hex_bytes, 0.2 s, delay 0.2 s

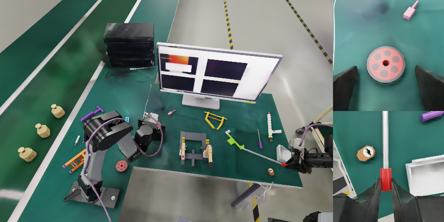R 543 808 314, -61 73 31, 46 1 89, 15. L -61 849 539, 30 28 91, 95 2 -32, 87. Camera 869, 0 79 61, 100 0 0

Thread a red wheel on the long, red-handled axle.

800800800800800800FFF800800800800800800010
